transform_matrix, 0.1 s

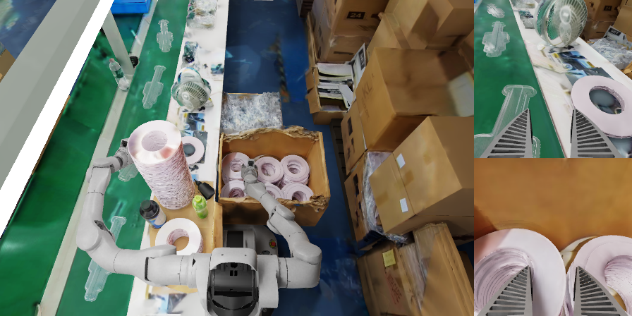R 730 -79 -183, 72 -2 -69, -5 -100 -3, 67. L 664 483 107, 73 -30 -62, -32 -94 7, 64. Camera -122 -3 1321, 52 0 -86, 2 -100 1
right matrix: 0.688 -0.051 0.724 0.730 -0.054 -0.998 -0.019 -0.079 0.724 -0.026 -0.689 -0.183; gripper: 0.067
left matrix: 0.603 -0.324 0.729 0.664 -0.146 -0.943 -0.299 0.483 0.784 0.073 -0.616 0.107; gripper: 0.064

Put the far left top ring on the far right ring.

right matrix: 0.681 -0.051 0.731 0.731 -0.060 -0.998 -0.014 -0.076 0.730 -0.034 -0.683 -0.182; gripper: 0.058
left matrix: 0.604 -0.323 0.728 0.664 -0.145 -0.943 -0.298 0.483 0.784 0.075 -0.617 0.107; gripper: 0.066
